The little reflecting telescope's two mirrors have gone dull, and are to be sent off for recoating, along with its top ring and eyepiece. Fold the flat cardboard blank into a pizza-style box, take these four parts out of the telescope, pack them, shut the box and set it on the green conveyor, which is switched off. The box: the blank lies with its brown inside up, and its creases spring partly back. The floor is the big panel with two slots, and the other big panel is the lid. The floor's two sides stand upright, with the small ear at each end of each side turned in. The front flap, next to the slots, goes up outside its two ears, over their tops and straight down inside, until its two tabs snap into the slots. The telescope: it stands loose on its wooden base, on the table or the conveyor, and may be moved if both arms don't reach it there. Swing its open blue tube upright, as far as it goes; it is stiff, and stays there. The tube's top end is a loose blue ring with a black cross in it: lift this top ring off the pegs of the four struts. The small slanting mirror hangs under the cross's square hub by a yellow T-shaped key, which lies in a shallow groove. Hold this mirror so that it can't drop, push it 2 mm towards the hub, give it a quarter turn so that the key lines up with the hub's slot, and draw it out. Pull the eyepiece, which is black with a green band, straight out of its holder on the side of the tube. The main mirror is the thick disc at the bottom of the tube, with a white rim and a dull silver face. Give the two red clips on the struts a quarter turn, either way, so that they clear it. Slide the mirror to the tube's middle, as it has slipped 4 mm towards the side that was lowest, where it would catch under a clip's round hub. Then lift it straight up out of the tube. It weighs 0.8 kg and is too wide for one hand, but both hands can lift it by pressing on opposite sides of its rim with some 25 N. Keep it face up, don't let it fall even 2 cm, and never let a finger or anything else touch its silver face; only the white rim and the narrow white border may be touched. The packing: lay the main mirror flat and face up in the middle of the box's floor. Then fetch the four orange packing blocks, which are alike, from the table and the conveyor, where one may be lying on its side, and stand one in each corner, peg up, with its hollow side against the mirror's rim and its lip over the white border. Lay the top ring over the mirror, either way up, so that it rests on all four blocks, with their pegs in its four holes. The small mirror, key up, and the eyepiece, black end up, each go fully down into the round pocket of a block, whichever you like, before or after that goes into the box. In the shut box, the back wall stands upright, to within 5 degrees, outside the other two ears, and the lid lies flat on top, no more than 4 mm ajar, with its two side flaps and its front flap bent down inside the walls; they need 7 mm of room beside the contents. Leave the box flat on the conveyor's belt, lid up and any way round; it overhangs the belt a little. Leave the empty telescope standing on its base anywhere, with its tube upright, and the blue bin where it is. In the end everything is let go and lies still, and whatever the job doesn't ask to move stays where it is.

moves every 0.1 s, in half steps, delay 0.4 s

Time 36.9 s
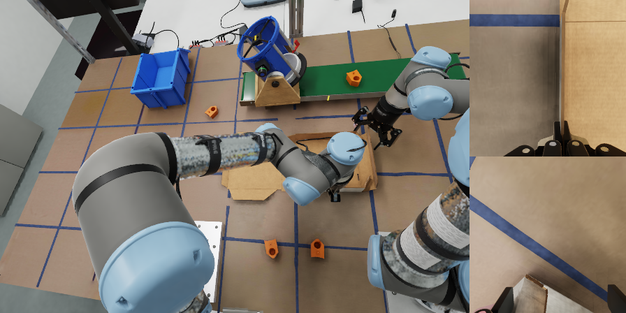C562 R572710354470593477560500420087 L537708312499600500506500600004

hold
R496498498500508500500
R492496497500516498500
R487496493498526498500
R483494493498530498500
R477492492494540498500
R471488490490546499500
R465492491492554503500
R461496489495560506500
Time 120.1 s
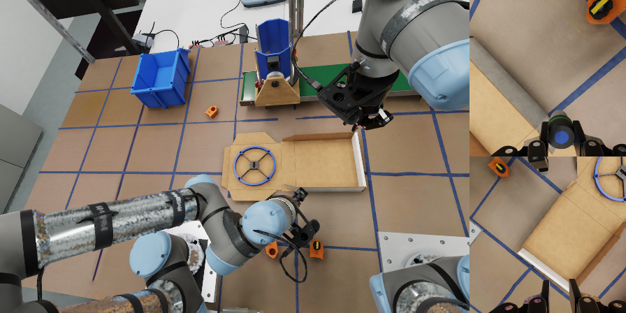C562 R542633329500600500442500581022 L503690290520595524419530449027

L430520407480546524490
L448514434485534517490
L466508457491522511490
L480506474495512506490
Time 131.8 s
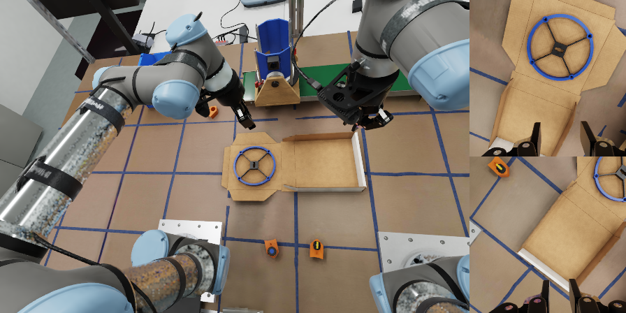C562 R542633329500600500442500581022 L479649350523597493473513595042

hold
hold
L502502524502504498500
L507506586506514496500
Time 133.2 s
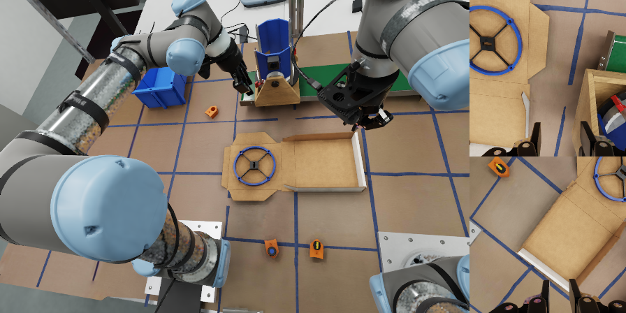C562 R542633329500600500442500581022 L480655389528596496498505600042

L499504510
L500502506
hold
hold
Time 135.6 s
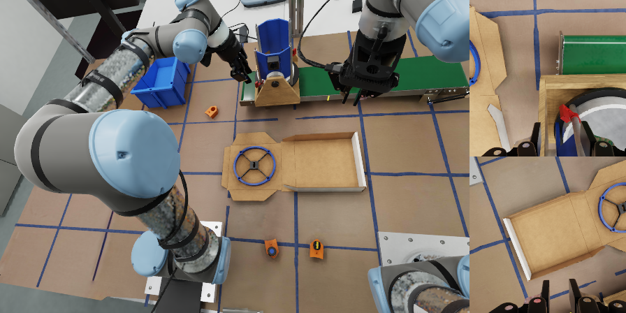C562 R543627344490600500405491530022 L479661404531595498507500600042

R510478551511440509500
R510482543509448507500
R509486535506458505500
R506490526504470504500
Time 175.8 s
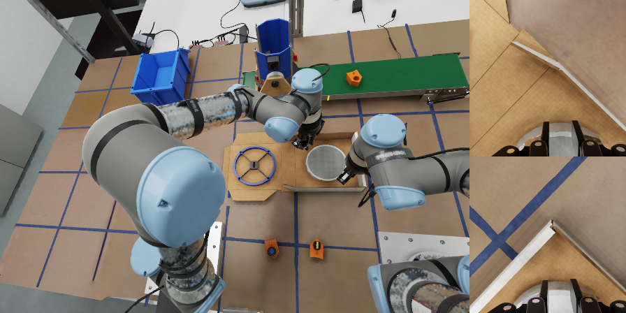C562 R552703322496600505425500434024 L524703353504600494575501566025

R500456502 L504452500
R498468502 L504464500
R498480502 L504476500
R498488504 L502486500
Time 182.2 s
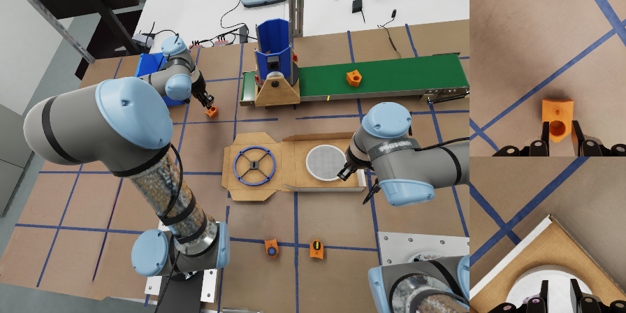C562 R548693321496600505432500426024 L427699409500600500425500566025

R375506444502378496500
R368508433502370496500
R365508421502364496500
R362510411502360496500
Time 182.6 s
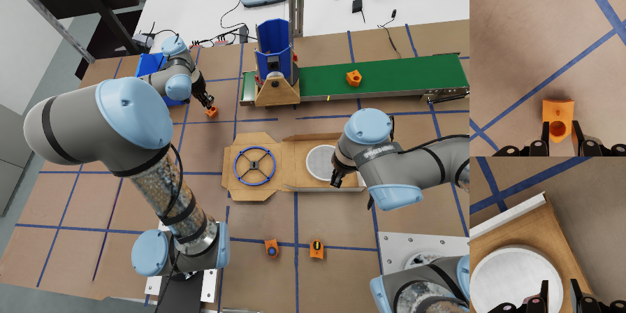C562 R537693318496600503464501407024 L427699409500600500425500566025

R363512401502356496500
R367512391502356496500
R370514384502358496500
R378514378502360496500
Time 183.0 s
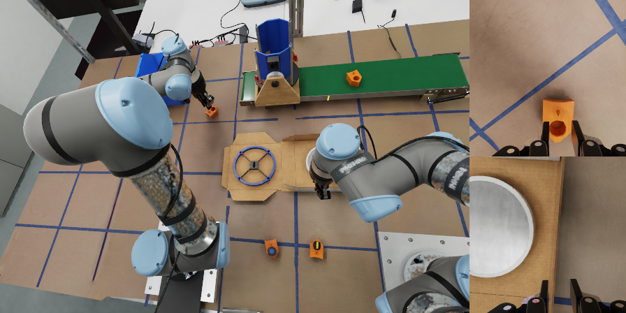C562 R523694311496600501511502401024 L427699409500600500425500567025

R385516375502366496500
R396516376502372496500
R408516379502382498500
R420514384502392498500
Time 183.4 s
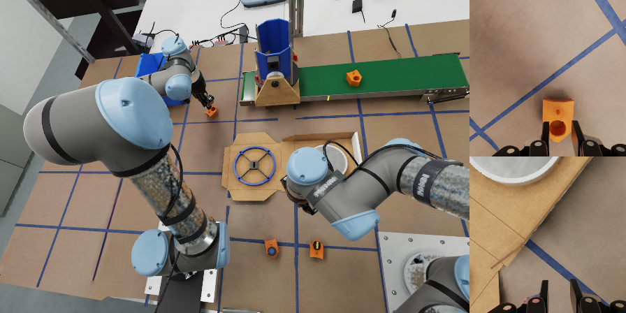C562 R505696296498600500570501429024 L427699409500600500425500567025

R433514393502404498500
R444512408502418498500
R458510425502436498500
R469508444500454500500
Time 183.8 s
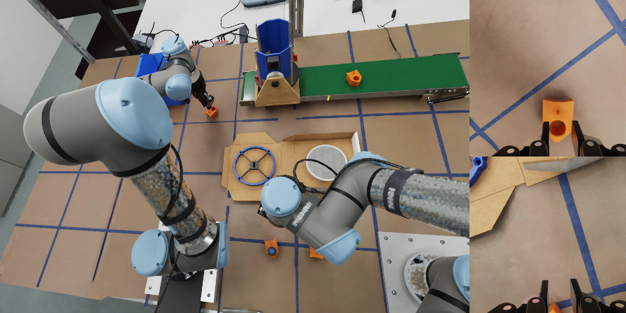C562 R494697283499600499595501469024 L427699409500600500425500567025

R481504465500470500500
R488502481500482500500
R493502489500492500500
R496500494
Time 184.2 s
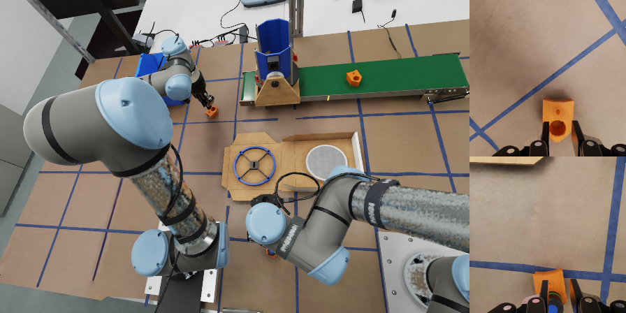C562 R487699271500600500600500506024 L427699409500600500425500567025

hold
hold
hold
hold
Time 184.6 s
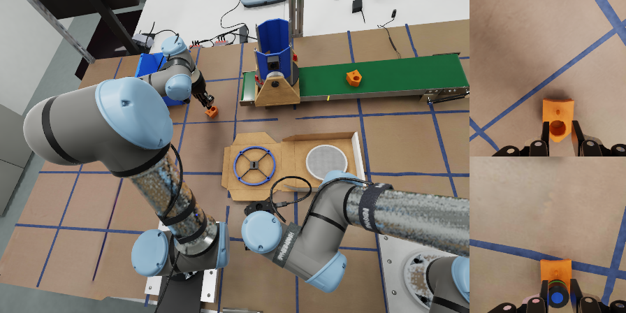C562 R485699269500600500599500513024 L427699409500600500425500567024

hold
R502514500500500500534
R502526500500500500534
R500536500500500500534
R502544500500500500534
R502548500500500500521
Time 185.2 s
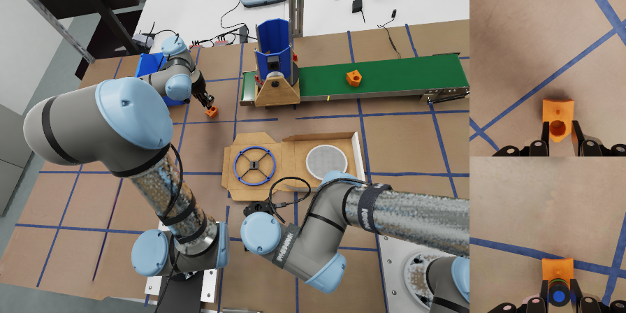C562 R485699268500600500599500514024 L427699409500600500425500567025

R502550500500500500505
R502552498
R502550498
R502544498
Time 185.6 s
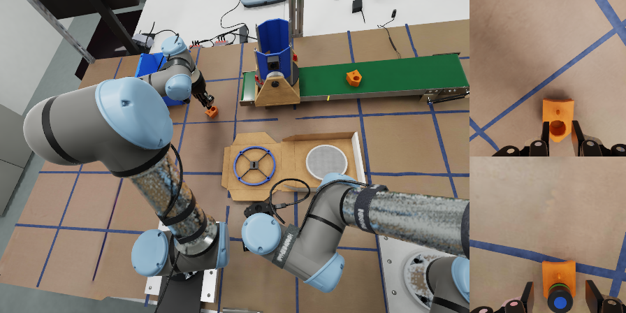C562 R485703268500600500599500514058 L427699409500600500425500566025

R502536498
R504524500
R504516500
R504510500500498500460
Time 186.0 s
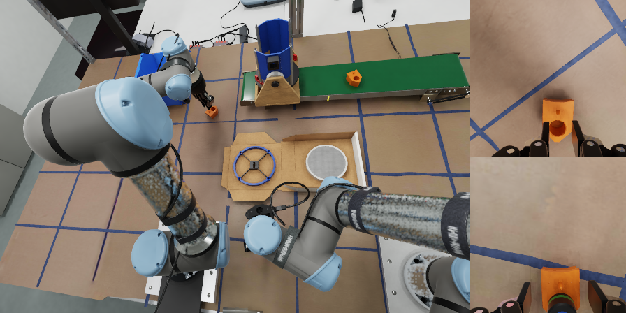C562 R485708268500600500599500514058 L427699409500600500425500566025

R502506500500498500460
R502504500500498500460
hold
R502502500500500500460
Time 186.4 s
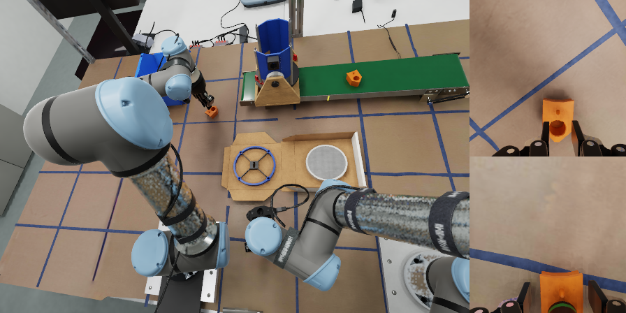C562 R485712268500600500599500514058 L427699409500600500425500566024

R502502500500500500461
R504502500500500498461
R504502500500500498461
hold
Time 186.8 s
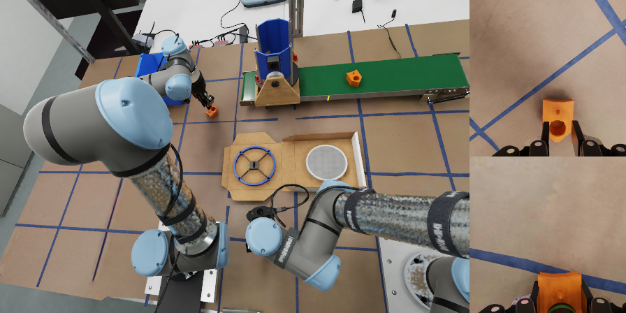C562 R485712268500600500599500514039 L427699409500600500425500566024

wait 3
R502490500
R502478500
R502466498
R498454500
R498448500
R498454500
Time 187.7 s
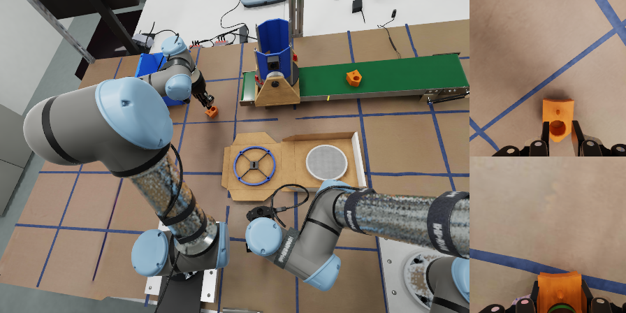C562 R485712268500600500599500514039 L427699409500600500425500566024

R498454500
R498454500
R498452500
R498450500
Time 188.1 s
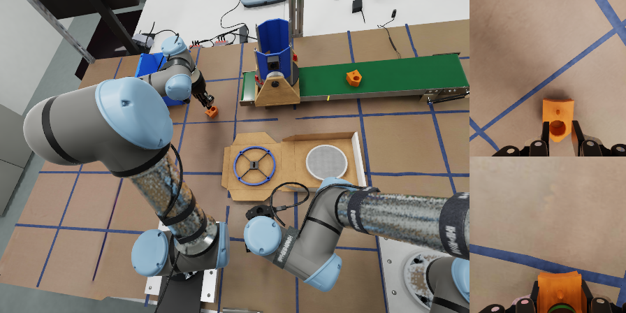C562 R485707268501600500599499514039 L427699409500600500425500566024

R498448500
R498454500
R498466500
R500478500
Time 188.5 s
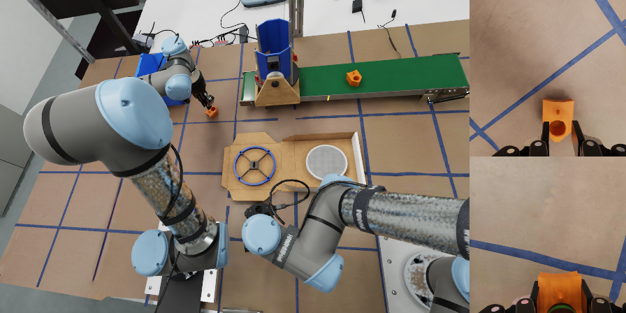C562 R485702268501600500599499514039 L427699409500600500425500566024

R500486500
R500492500
R498494502
R498494502
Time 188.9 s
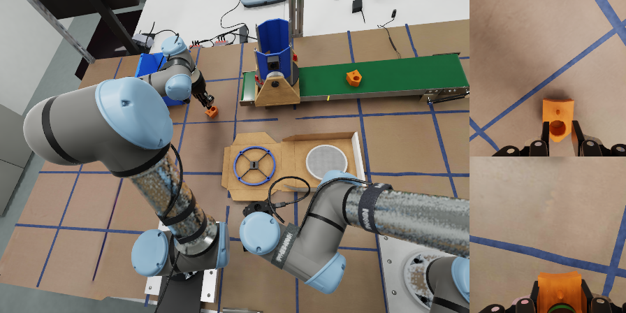C562 R485697268501600500599499514039 L427699409500600500425500566024

R498496502
hold
hold
hold
hold
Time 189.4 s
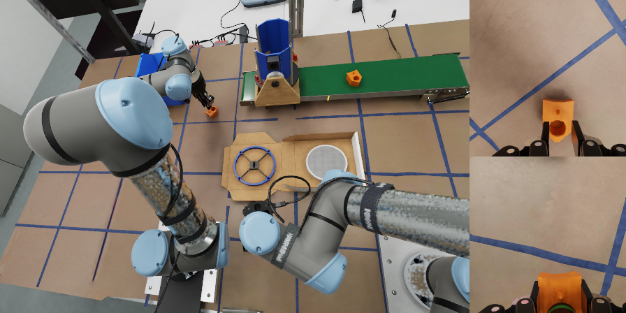C562 R485697268501600500599499514039 L427699409500600500425500566024

hold
R505500514500508500490
R518498553500524500490
R541494609500550500490
R572490669500576500490
R610488714500602500490
R597492677498584500490
R622490689498596500490
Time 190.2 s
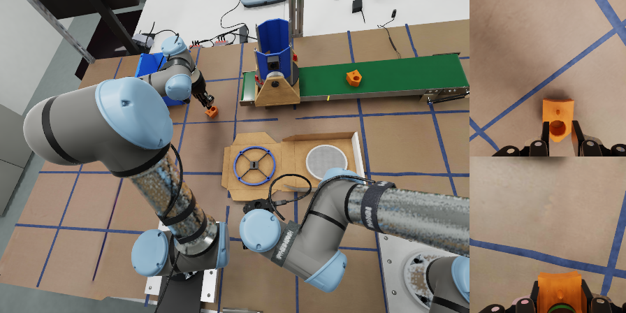C562 R486696272500600500600500509039 L427699409500600500425500566024

R644490689500600500490
R660490688500606500490
R662490669500600500490
R637492629500580500490
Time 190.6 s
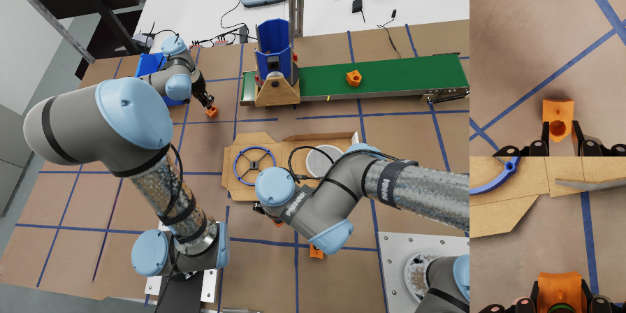C562 R497694295500600500596500472039 L427699409500600500425500566024

R595496583500554500490
R558498545500532500490
R532500521498516500490
R515502509498508500490
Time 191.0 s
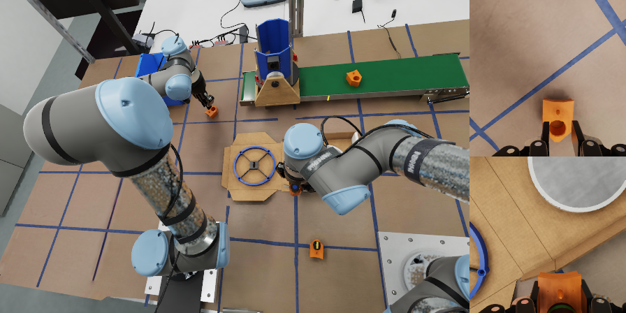C562 R513693315500600500579500439039 L427699409500600500425500566024

R508502501
hold
hold
hold
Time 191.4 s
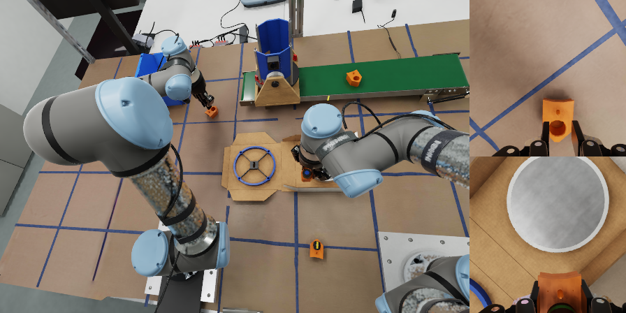C562 R522692323500600500567500426039 L427699409500600500425500566024

hold
hold
hold
hold
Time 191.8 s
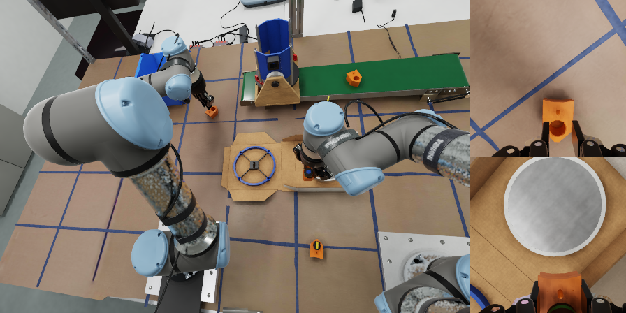C562 R522693323500600500566500425039 L427699409500600500425500566024

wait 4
R500512502
R498524504
R498536502
R498544502
R498546502
R498540502
R500538500
R500536500
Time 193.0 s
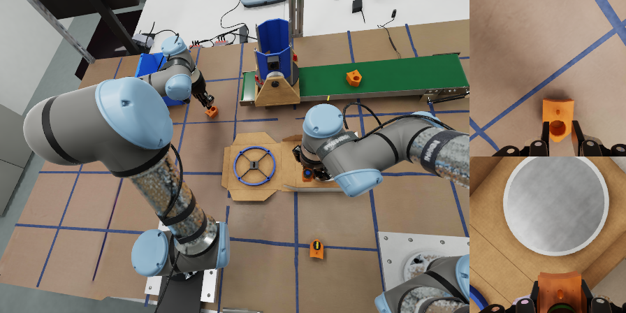C562 R522695323500600500566500425039 L427699409500600500425500566024

R500536500
R500534500
R500532500
R500528500
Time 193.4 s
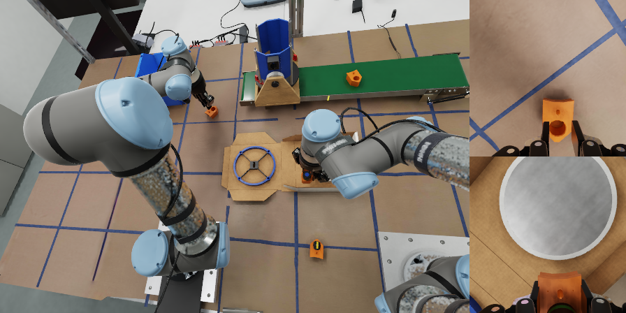C562 R522700324500600500566500425039 L427699409500600500425500566024

R502526498
R502524498
R502522498
R502520500
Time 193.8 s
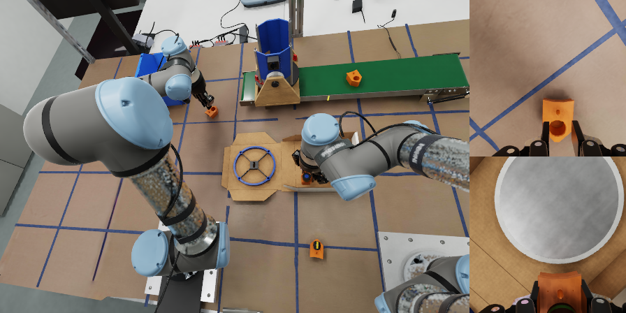C562 R522703324500600500566500425039 L427699409500600500425500566024

R502518500
R502516502
R504514502
R504512504
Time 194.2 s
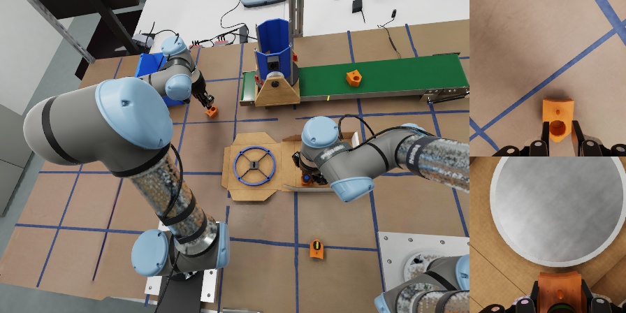C562 R522706324500600500566500425039 L427699409500600500425500566024

R504512504
R504510502
R504508502
R504508504
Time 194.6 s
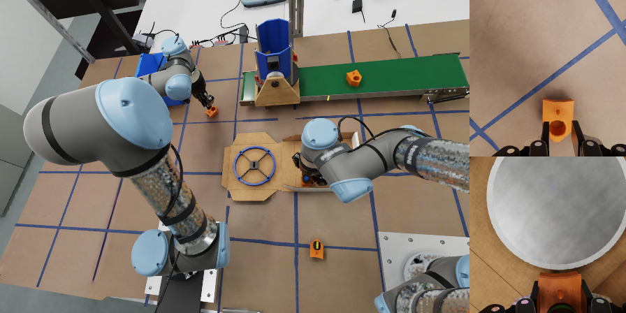C562 R522708324500600500566500425039 L427699409500600500425500566024

R506508503
R506508503
R504508502
R504508502
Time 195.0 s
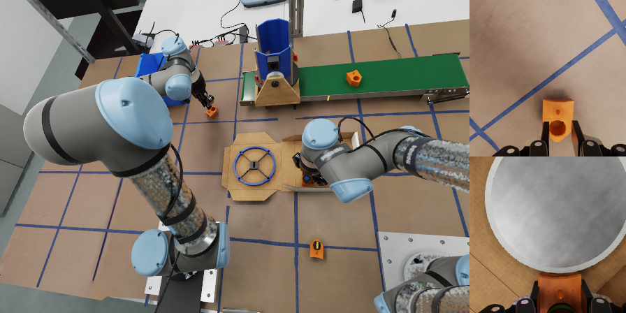C562 R522709324500600500566500425039 L427699409500600500425500566024

R502508502
R502508500
R502508500
R502508500
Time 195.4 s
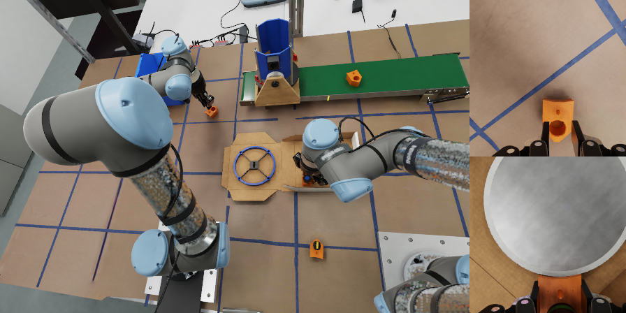C562 R523710324500600500566500425039 L427699409500600500425500566024

R502508500
R502506500
R502506500
R502504500
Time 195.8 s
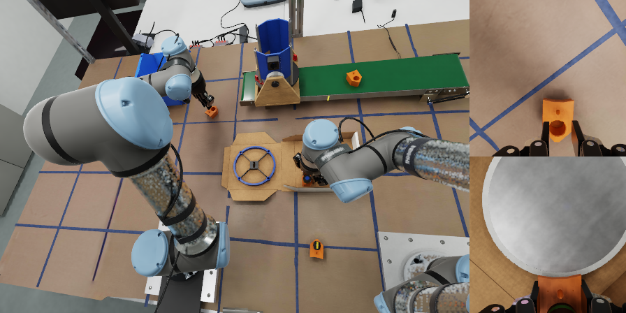C562 R523710324500600500566500425039 L427699409500600500425500566024

hold
hold
hold
hold
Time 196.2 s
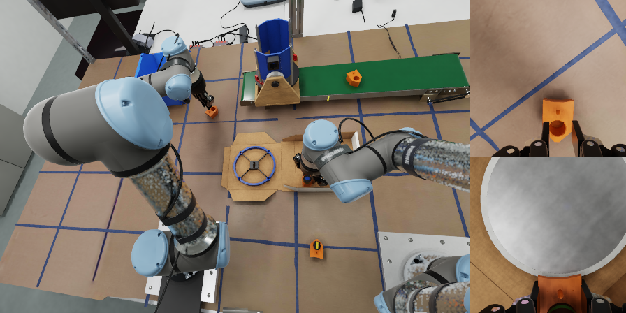C562 R523711324500600500566500425039 L427699409500600500425500566024

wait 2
R498500500502500500514
R498500500502500500508
R498500500502500500508
R500500500500500500508
R500500500500500500508
hold
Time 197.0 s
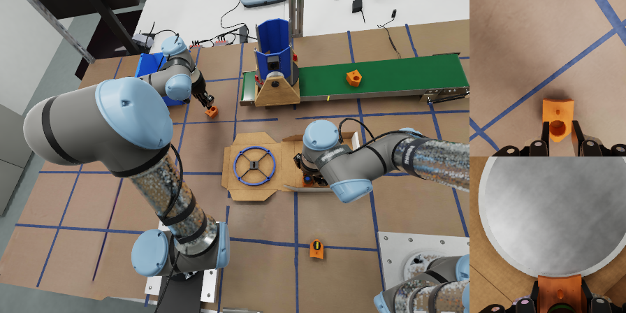C562 R523711324500600500566500425038 L427699409500600500425500566024

hold
hold
hold
hold
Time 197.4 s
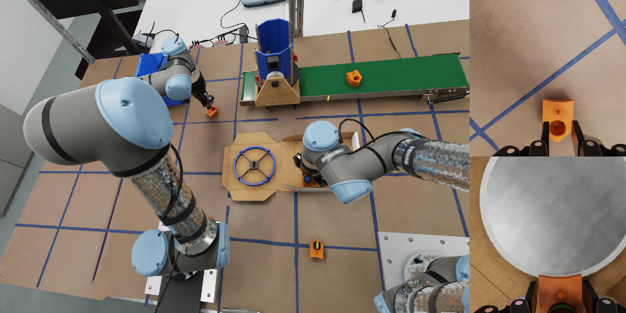C562 R523711325500600500566500425046 L427699409500600500425500566024

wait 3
R500486500
R500474500
R500462502
R498454504
R498450504
R498450502
R498450502
R498450502
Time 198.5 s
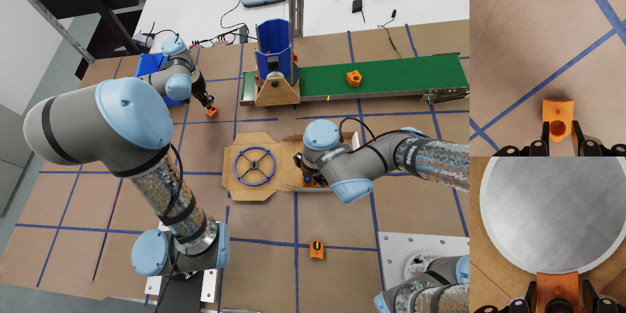C562 R523709324500600500566500425047 L427699409500600500425500566024

R498448502
R498448502
R498448502
R498448502
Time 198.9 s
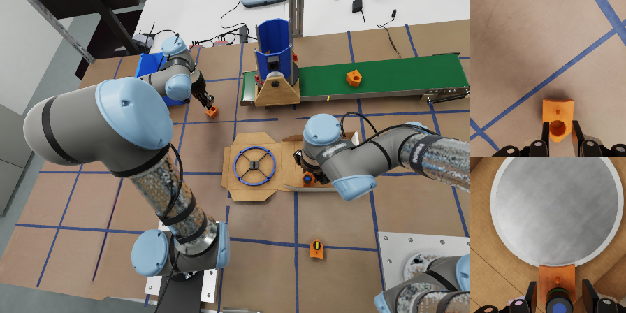C562 R523704324500600500566500425047 L427699409500600500425500566024

R498460502
R498472502
R498484502
R498490502
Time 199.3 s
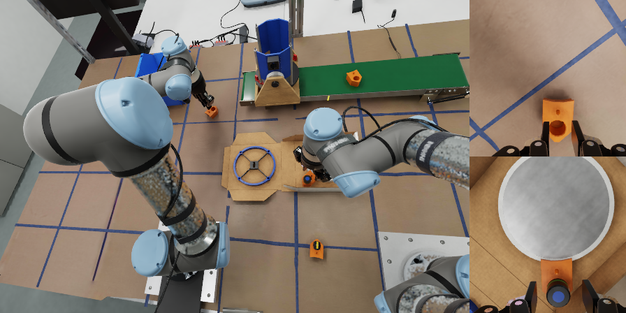C562 R523697324500600500566500425047 L427699409500600500425500566024

R498494502
hold
hold
hold
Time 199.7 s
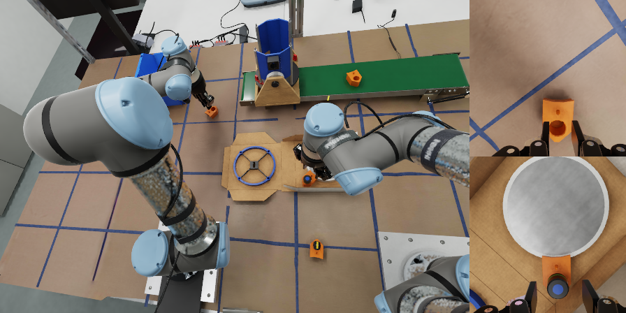C562 R523694324500600500566500425047 L427699409500600500425500566024

hold
hold
hold
hold
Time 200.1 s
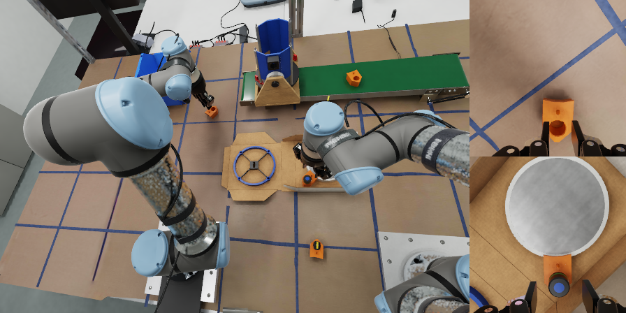C562 R523693325500600500566500425047 L427699409500600500425500566024

R502504498
R502504498
R502502502500498498500
R503496518500494498500
R505490540500488498500
R510482569500480500500
R514476597500474500500
R522470625500466500500
R530466648498460500500
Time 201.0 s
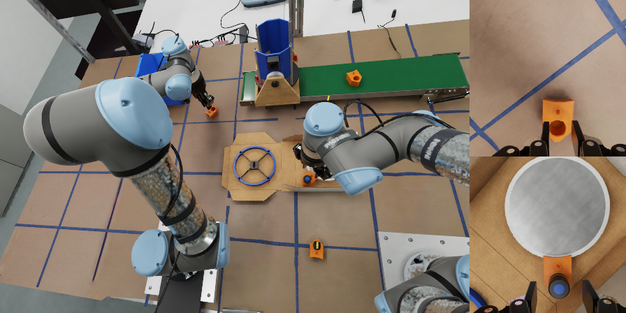C562 R523694325500600500567500426047 L427699409500600500425500566024

R542462669498454500500
R555460686498450500500
R568460697498446500500
R583462706500442500500
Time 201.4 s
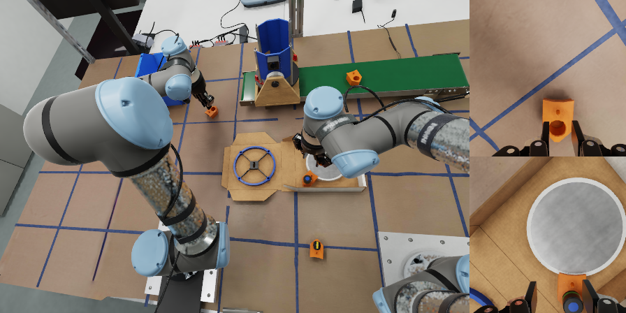C562 R525691337501600500575500434047 L427699409500600500425500566024

R597464709500440500500
R611466706500440500500
R623470701500440502500
R630474692500440502500
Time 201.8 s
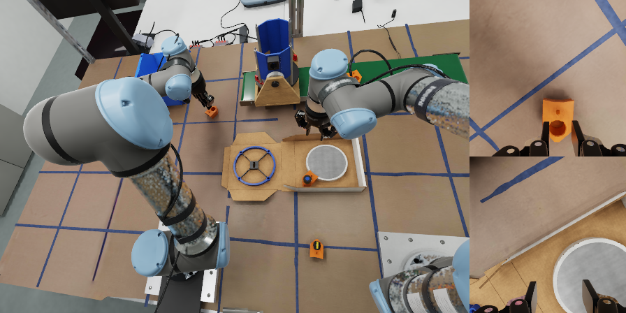C562 R531687360501600499588499452047 L427699409500600500425500566024

R635476680500444502500
R636480663500446502500
R632484646500450502500
R623486624500456502500
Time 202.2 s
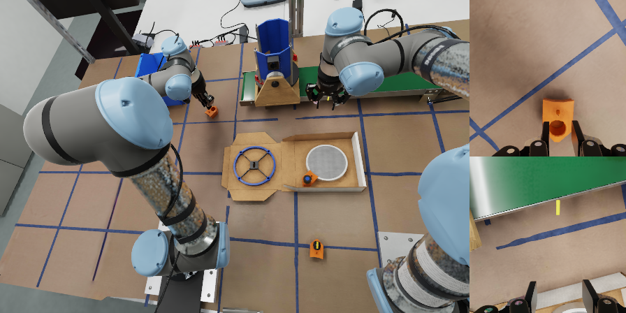C562 R545683384501600499597499475047 L427699409500600500425500566024

R609490603500462500500
R591492581500470500500
R567494559500478500500
R543494539500486500500
